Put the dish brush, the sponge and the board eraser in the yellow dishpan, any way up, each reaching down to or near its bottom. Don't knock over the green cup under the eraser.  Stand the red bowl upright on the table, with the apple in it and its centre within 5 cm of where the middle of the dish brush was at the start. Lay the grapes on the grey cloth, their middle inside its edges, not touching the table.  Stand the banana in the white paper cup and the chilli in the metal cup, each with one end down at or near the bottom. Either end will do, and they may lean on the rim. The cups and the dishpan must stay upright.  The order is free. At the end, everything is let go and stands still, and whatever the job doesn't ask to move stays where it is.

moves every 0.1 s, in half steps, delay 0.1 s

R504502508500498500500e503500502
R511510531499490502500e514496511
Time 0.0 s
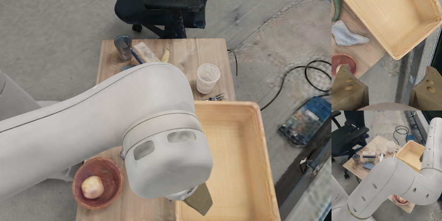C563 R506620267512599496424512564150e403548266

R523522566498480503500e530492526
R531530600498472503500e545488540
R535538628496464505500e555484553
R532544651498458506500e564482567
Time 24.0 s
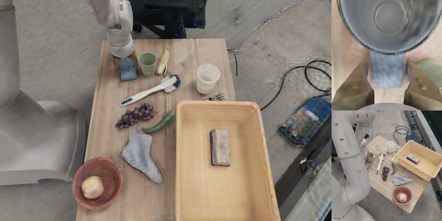C563 R458694399500600501402500481092e436536365

R500518497500500500460
R498506499500500500460
R498500499500500500460
R500500497500500500460
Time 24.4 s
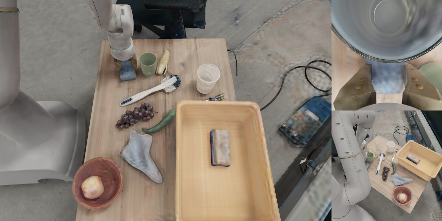C563 R458697399500600501402500481068e438539367

R500500497500500500460
R500500500500500500460
R500490493
R501478488
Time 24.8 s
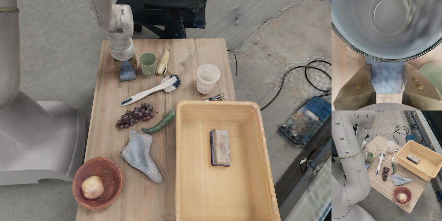C563 R458697399500600501402500481068e438539367

R502470474
R504468465
R504462468
R503456480
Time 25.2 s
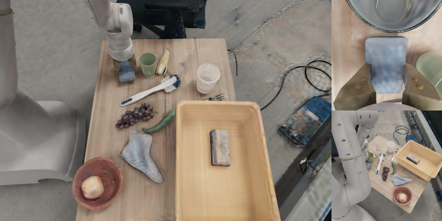C563 R459692394500600500402500481068e436535360

R500472493
R501488498
hold
hold
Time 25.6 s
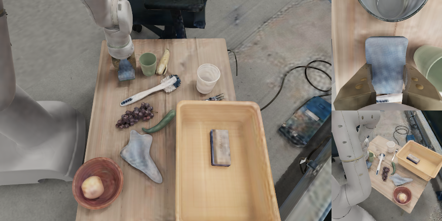C563 R459687392500600501402500481068e434533355

hold
R500474500
R498450499
R507422498
R513406493
R532418472502504497490
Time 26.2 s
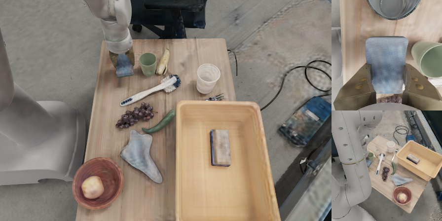C563 R458679391500600499402499480068e431529348

R545440451502506497490
R549466437501506498490
R549480437501506498490
R548488438500506497490
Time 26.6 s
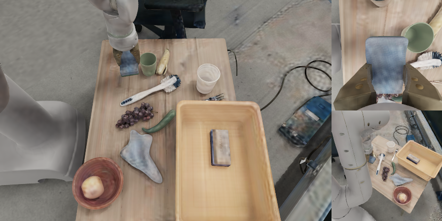C563 R467666382501600500402501482068e425524334

R532492459
R530492458
R539490449500504500490
R546490437498508499490
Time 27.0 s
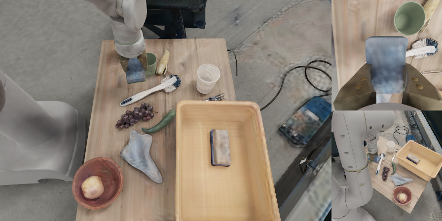C563 R474664372502600500401502483068e424524329

R530496458
R530496458
R538492448500504500490
R544490436500508500490
